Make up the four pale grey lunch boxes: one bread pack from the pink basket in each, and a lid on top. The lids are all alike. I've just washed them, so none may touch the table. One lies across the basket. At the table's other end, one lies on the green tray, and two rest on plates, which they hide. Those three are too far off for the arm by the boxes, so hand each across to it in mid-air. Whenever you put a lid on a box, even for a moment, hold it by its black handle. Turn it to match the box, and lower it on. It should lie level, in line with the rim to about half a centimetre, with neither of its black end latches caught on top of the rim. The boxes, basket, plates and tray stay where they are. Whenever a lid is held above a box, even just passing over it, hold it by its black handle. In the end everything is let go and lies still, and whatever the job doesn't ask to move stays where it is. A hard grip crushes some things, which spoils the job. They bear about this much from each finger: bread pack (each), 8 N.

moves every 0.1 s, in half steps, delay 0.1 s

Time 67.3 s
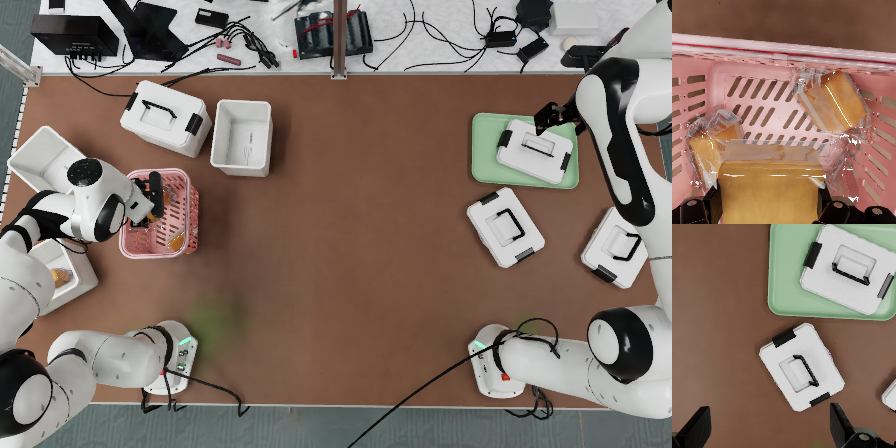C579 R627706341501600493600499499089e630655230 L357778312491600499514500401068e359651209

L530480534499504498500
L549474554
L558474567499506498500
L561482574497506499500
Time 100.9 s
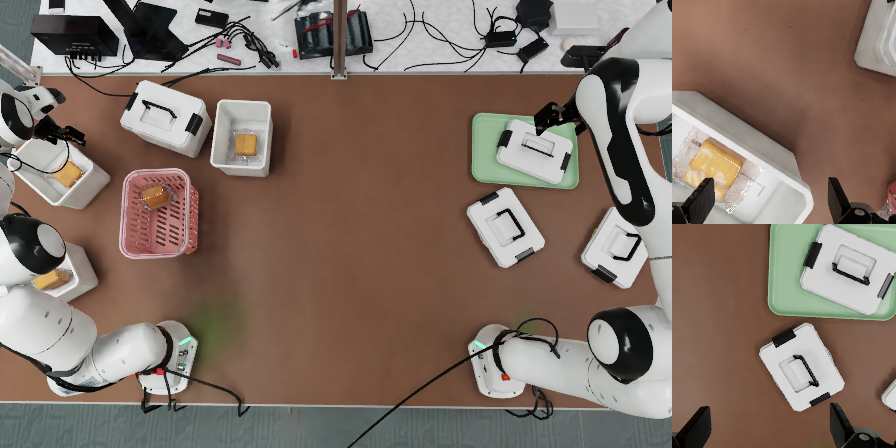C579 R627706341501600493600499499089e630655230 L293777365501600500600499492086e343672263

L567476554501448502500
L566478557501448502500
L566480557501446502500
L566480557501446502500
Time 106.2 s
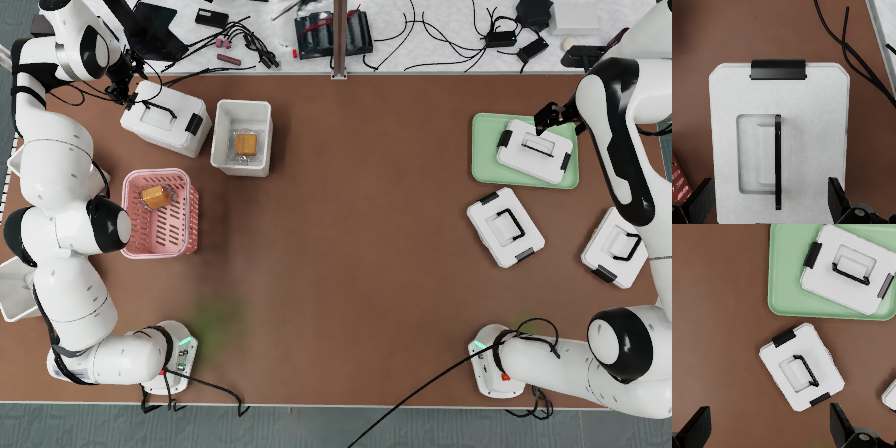C579 R627706341501600493600499499089e630655230 L351760399500600500534500594086e363689281

L501544502502500499462
L500566504502500499465
L502576504502502499475
L503558505502502499484
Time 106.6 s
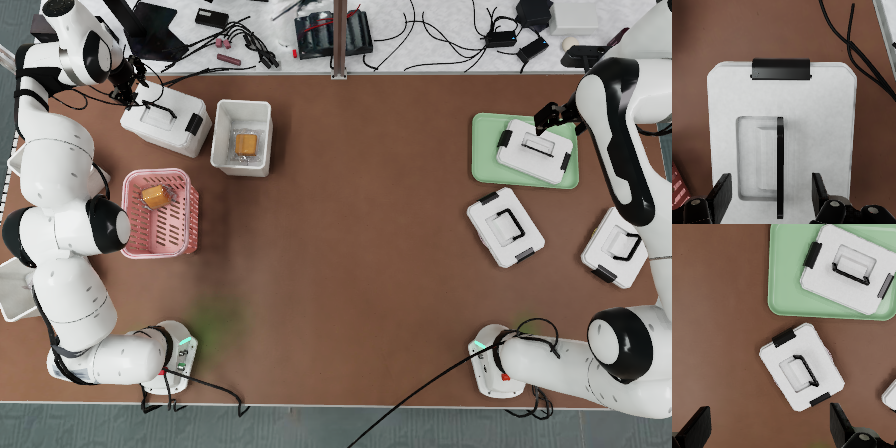C579 R627706341501600493600499499089e630655230 L350765398500600499533501594060e363688281

L504552509502502499493
L506546513
L505544515
L504536516
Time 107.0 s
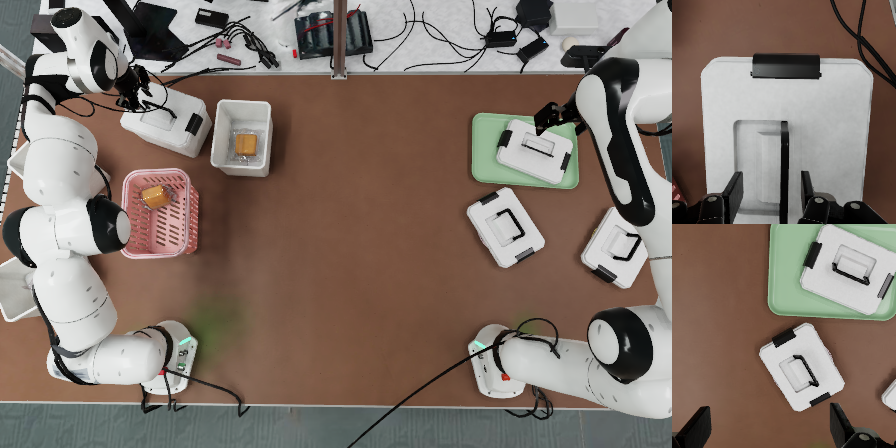C579 R627706341501600493600499499089e630655230 L350772397501600499533501595048e363688281

L504536518
L503532519504504503500
L503532519504504503500
L503532519504504503500
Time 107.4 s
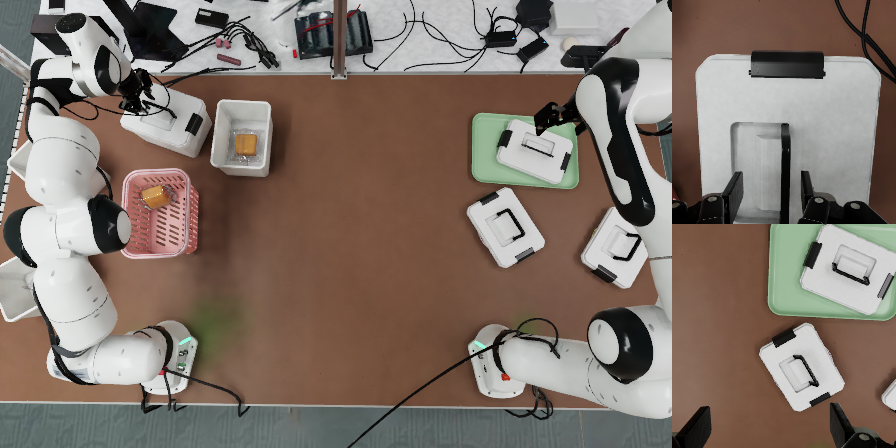C579 R627706341501600493600499499089e630655230 L350776397501600499532501595048e363688281

L503534519504504503500
L503534519503504501500
L501528520
L501522520503504501500
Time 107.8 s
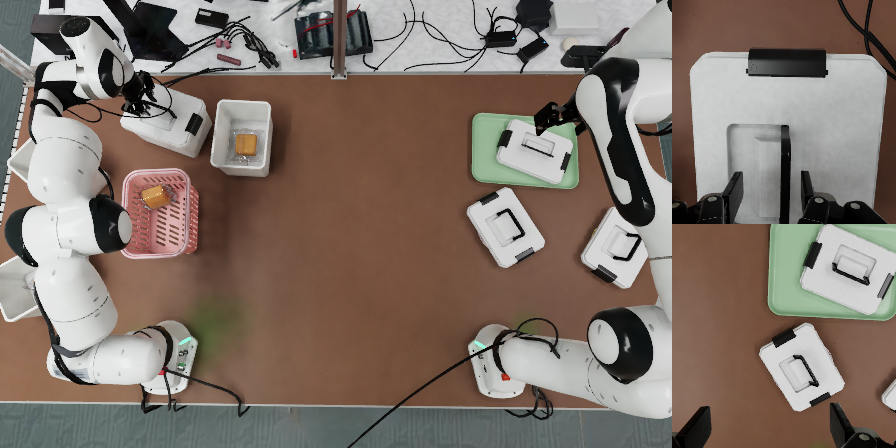C579 R627706341501600493600499499089e630655230 L351779397501600498532501595048e363689281

L502518521505504502500
L502514521505504502500
L503514519503504501500
L502512517
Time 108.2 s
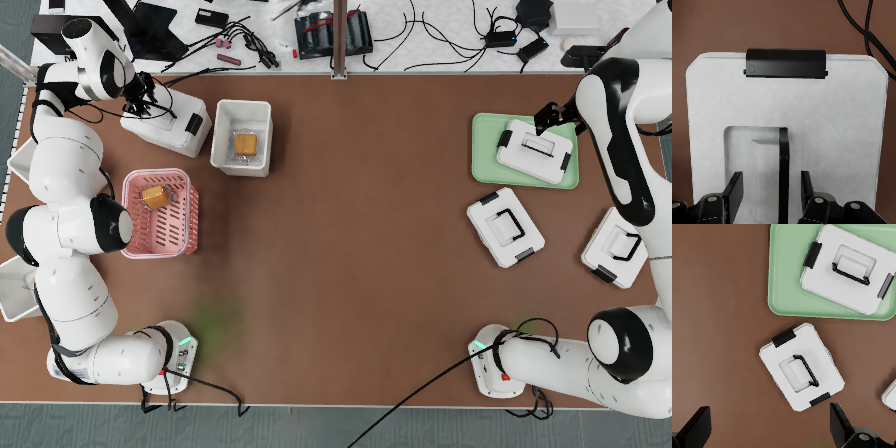C579 R627706341501600493600499499089e630655230 L350780397501600499532501595048e363689281

L502510517
L502508517
L501504515
L499500512
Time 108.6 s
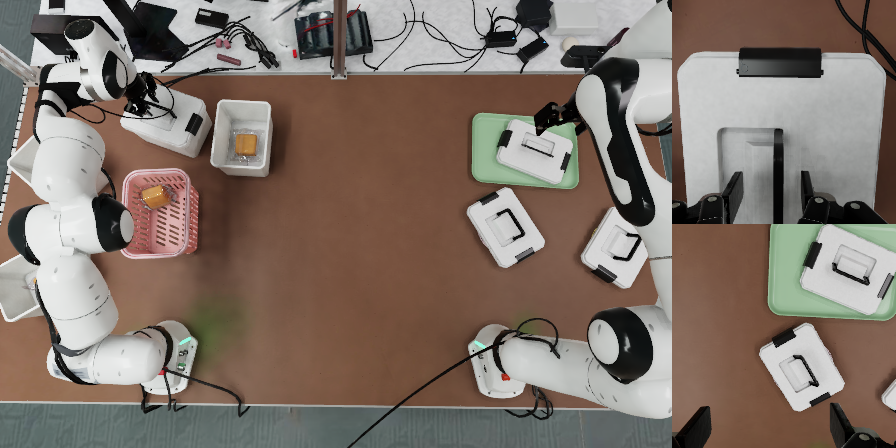C579 R627706341501600493600499499089e630655230 L351781398500600499533501594048e363690282

L499498507
hold
L498498496
L497498495
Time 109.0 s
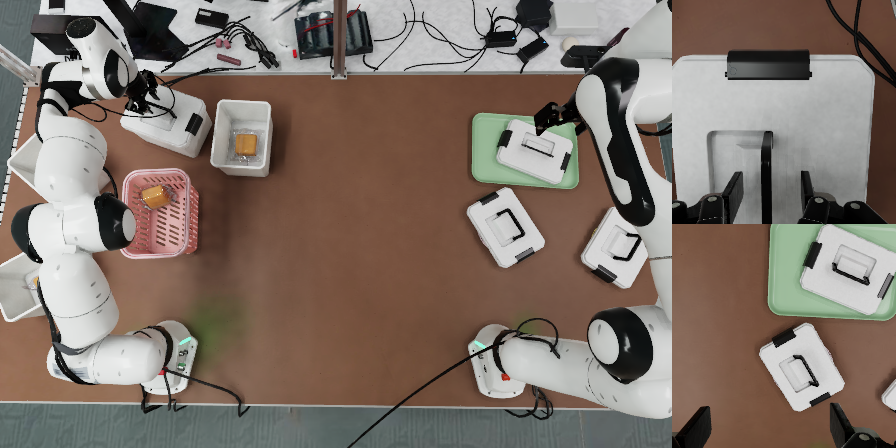C579 R627706341501600493600499499089e630655230 L351781400500600500534500594048e363692283

L496498493
L496498493
L496498493
L497498495
L498498496
hold
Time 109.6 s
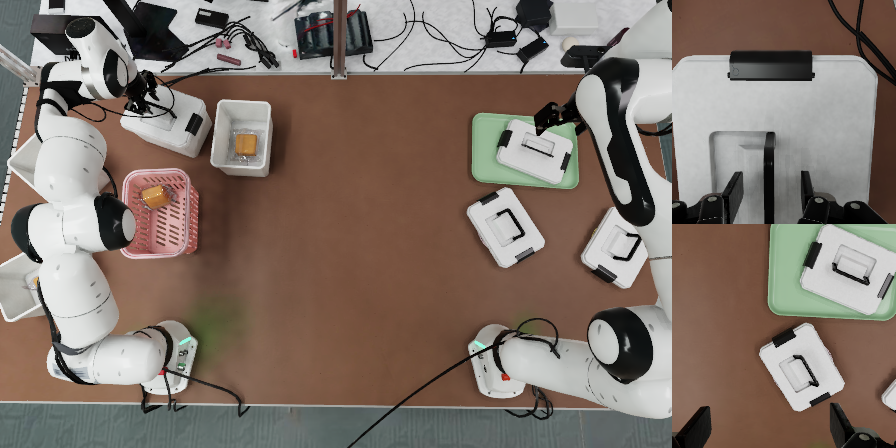C579 R627706341501600493600499499089e630655230 L351781400500600500534500594048e363692283

hold
hold
L502498499502500499460
L502498499500500500460
L502498499500500500460
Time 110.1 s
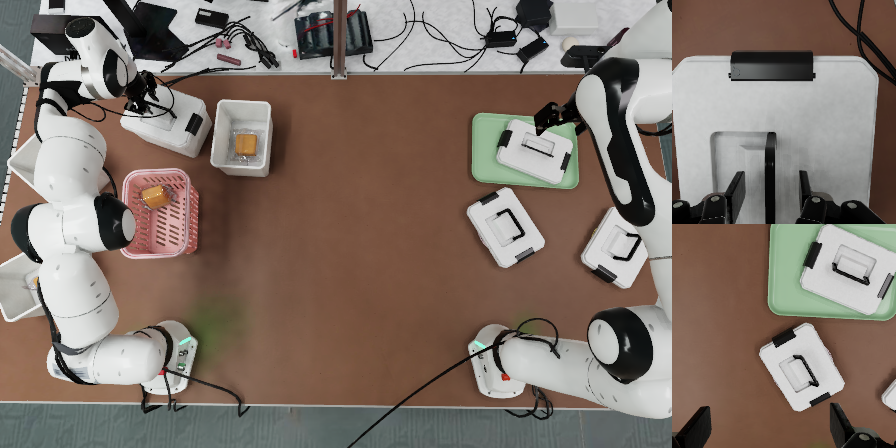C579 R627706341501600493600499499089e630655230 L351781399500600500534500594040e363692283

L502498499500500500465
L502498499500500500474
L502498499500500500484
L501498497500500500492
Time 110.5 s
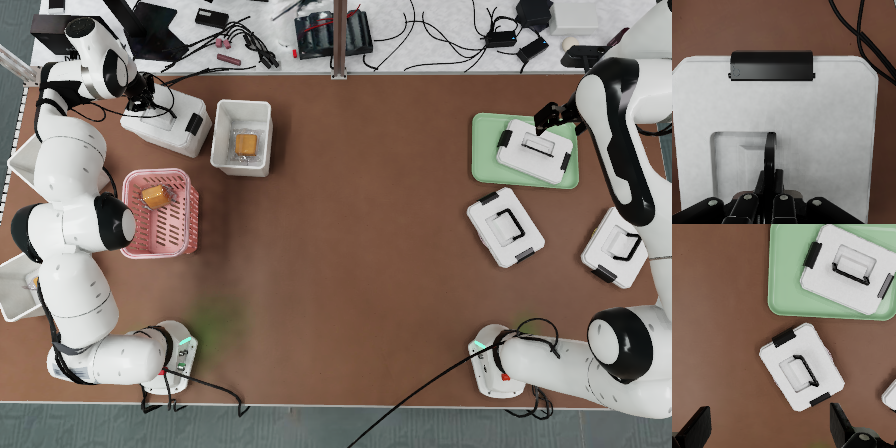C579 R627706341501600493600499499089e630655230 L351781400500600500534500594008e363692283

L501498497500500500492
L501480497500500500492
L501460497
L493436495
L484418490500502500492
L459430476501506502493
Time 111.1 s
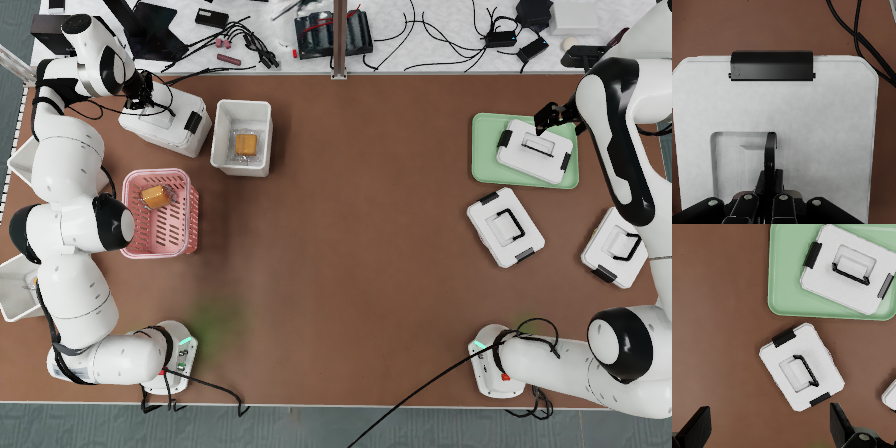C579 R627706341501600493600499499089e630655230 L351777399501600500534500594008e363691282

L435448463501508502493
L420472451500510500493
L413488441498510501493
L413496438498510501492
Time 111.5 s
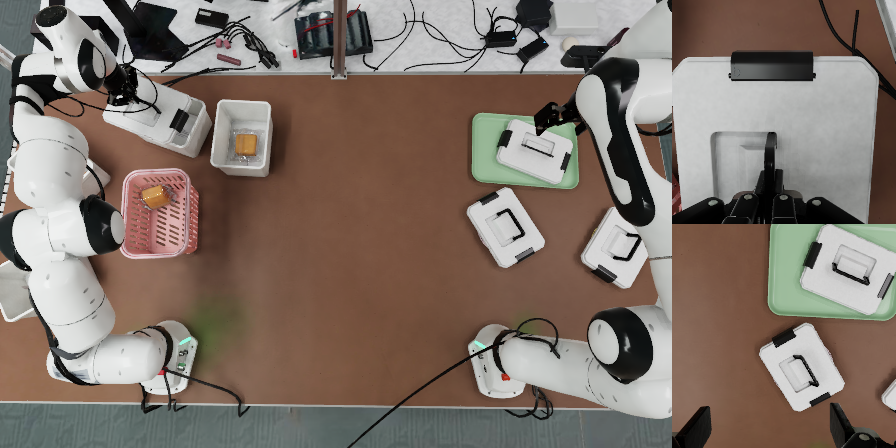C579 R627706341501600493600499499089e630655230 L342768396501600500538499593008e361686279

L417498441501508502492
L420498442501508502493
L422500441501508502493
L422500441504508503492
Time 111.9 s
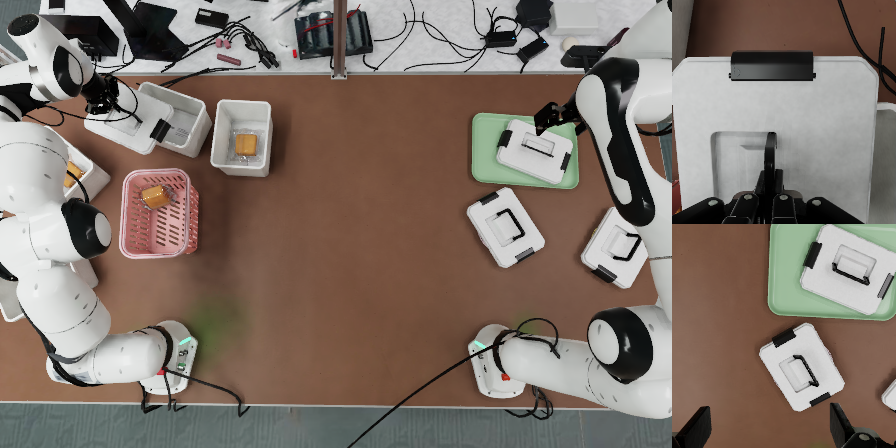C579 R627706341501600493600499499089e630655230 L330768389501600499542501591008e357681275

L420500442504510503493
L420500442504510503493
L418500442502510504493
L418500442502510504493
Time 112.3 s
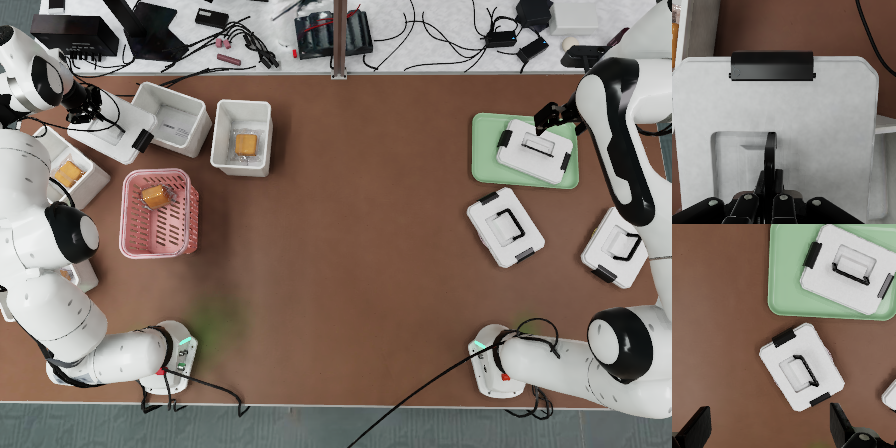C579 R627706341501600493600499499089e630655230 L317767381502600499546500589008e353677271

L419500444502510504493
L417500445502510504492
L417500445504510503493
L417500445504510503493
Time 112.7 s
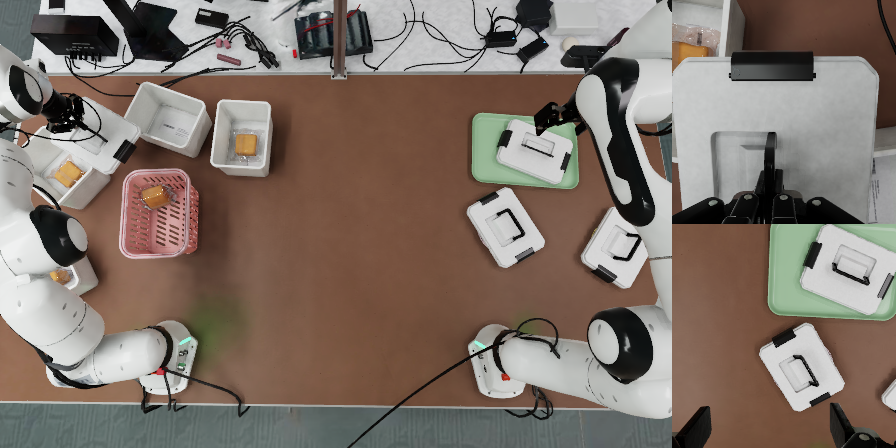C579 R627706341501600493600499499089e630655230 L305767374502600499550500587008e350674268

L417500445502510504493
L420500446502510504493
L420502446502510504493
L419506449504510503493
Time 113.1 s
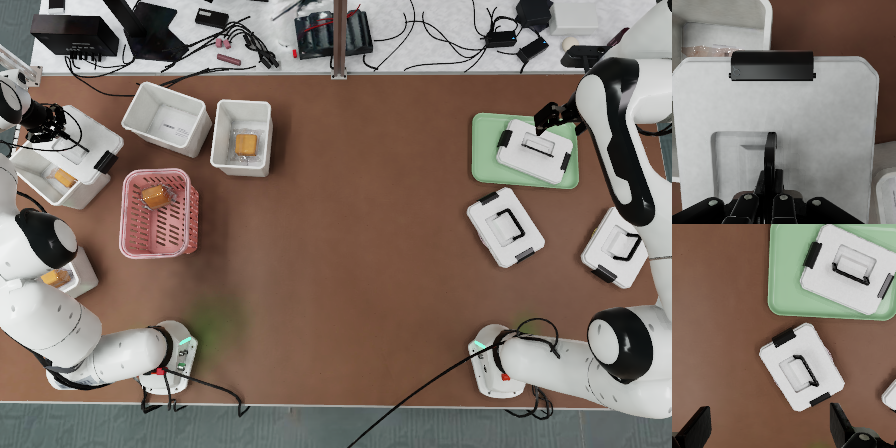C579 R627706341501600493600499499089e630655230 L294768367502600498553500585008e347673265

L419508449504510503493
L424512451504508503493
L434514457502508504493
L447514466504506503493
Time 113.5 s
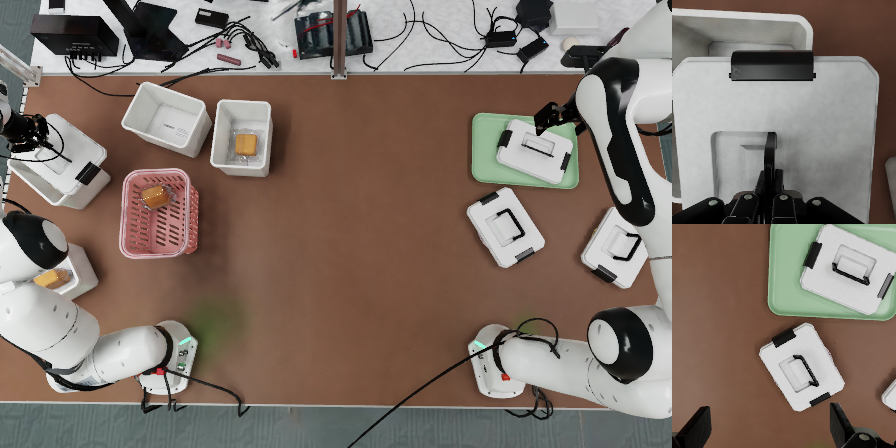C579 R627706341501600493600499499089e630655230 L280769359502600498558500582008e343672263

L467510478504506503492
L474510484504504503492
L477510485
L477510485504504503492
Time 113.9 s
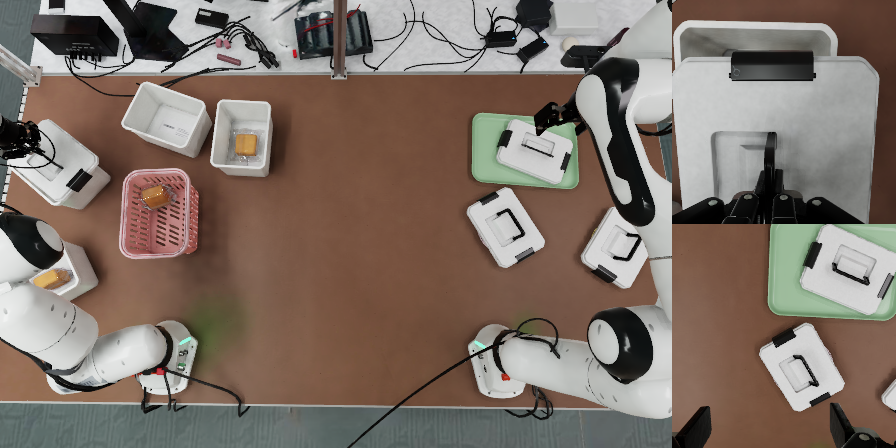C579 R627706341501600493600499499089e630655230 L275770356502600498560500580008e341672262

L475510486
L476510487
L479510488
L479512490504502503492
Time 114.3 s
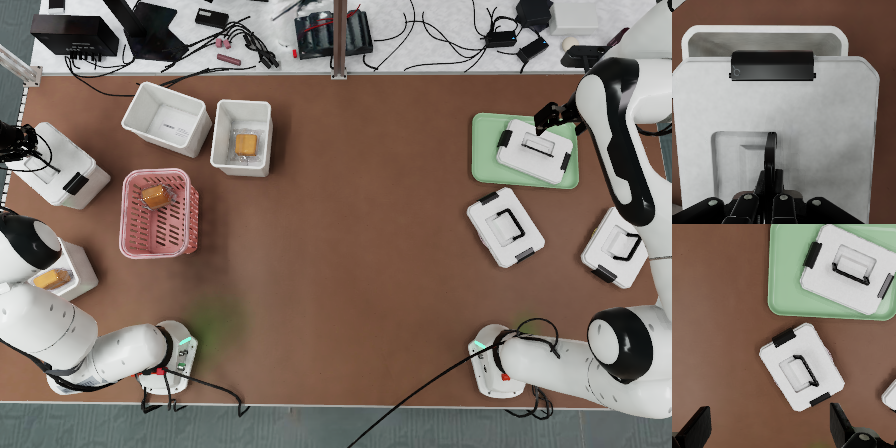C579 R627706341501600493600499499089e630655230 L272771354501600499561500579008e340672262

L479512490
L483510493
L487508495
L490506498
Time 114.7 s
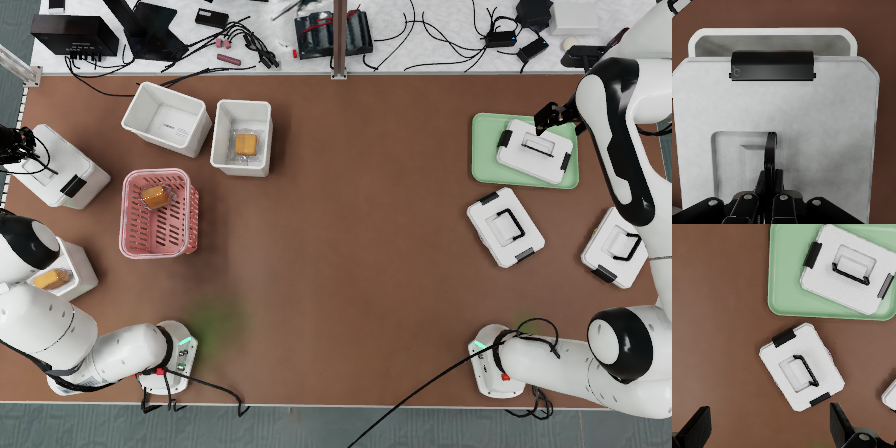C579 R627706341501600493600499499089e630655230 L270772352501600499562500579008e340672262

L494506501
L496504500
hold
hold
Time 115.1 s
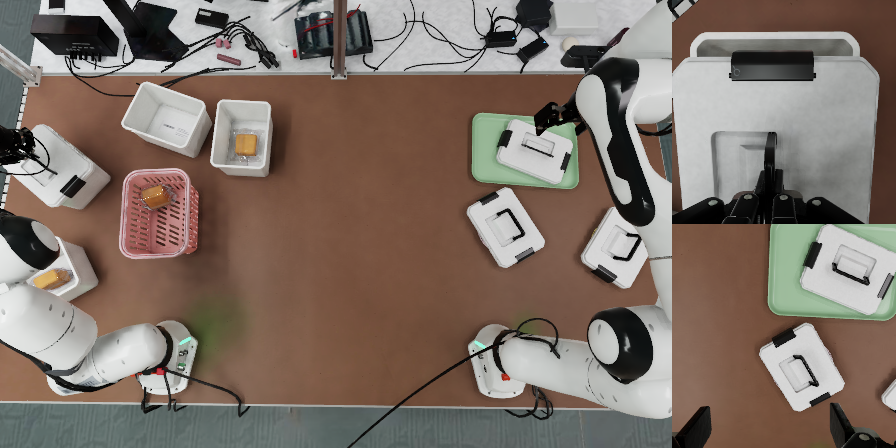C579 R627706341501600493600499499089e630655230 L269773352500600500562500579008e339672262

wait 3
L492502506497500499492
L482506513
L474508520
L466512526
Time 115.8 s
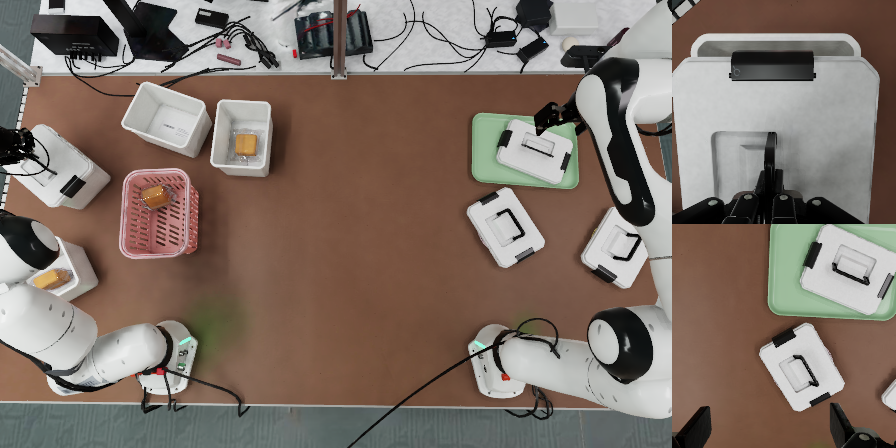C579 R627706341501600493600499499089e630655230 L268773353500600500562500579008e339673262

L465516528495502498492
L467520528493502499492
L475522526493500499492
L480524523495500498493
